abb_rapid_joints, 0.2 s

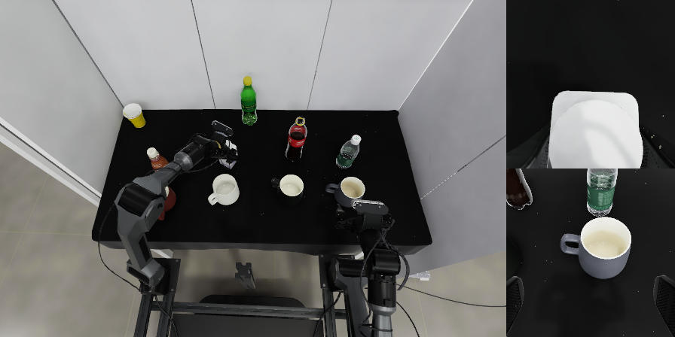R joints -5 21 -33 -2 57 0, 150 -325 193, 78 -8 -63, -9 -100 1, 98. L joints -30 108 -80 1 34 1, 429 79 79, 45 -25 -86, -50 -87 -1, 52. Camera -120 -35 977, 47 2 -88, -1 -100 -2
T_ROB_R: MoveAbsJ [-5.5,20.9,-33.1,-2.0,57.1,0.2], vmax, fine, tool0;
T_ROB_R: g_MoveTo 97.7;
T_ROB_L: MoveAbsJ [-29.9,107.6,-80.4,0.9,34.1,1.2], vmax, fine, tool0;
T_ROB_L: g_MoveTo 52.0;

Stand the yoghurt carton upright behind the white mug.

T_ROB_R: g_MoveTo 98.4;
T_ROB_L: MoveAbsJ [-30.0,107.8,-80.3,1.4,34.4,0.9], vmax, fine, tool0;
T_ROB_L: g_MoveTo 80.1;
